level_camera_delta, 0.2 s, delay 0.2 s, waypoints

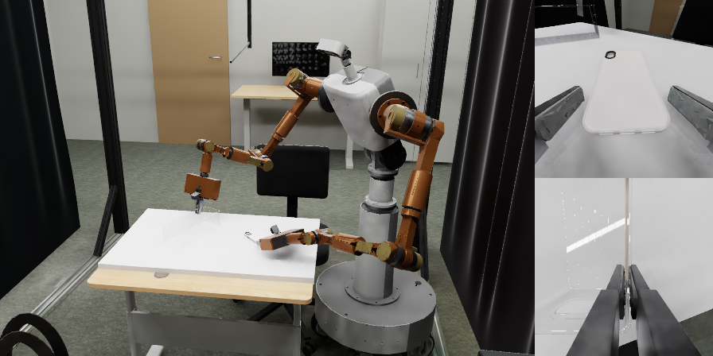R -298 840 1884, -17 95 -26, -84 -1 54, 2. L 3 882 1697, -51 41 76, 83 0 56, 79. Camera 902, 0 34 94, 100 0 0

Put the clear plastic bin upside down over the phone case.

R500490500501500500498 L500496500500500500505
